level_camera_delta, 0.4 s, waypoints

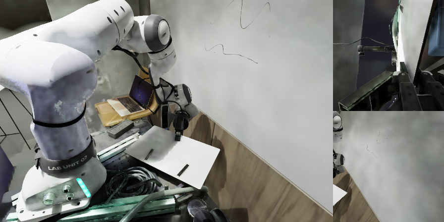R 43 447 551, -19 0 -98, -2 100 0, 13. Camera 499, 0 49 87, 100 0 0

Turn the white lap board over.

R499474498500500500487
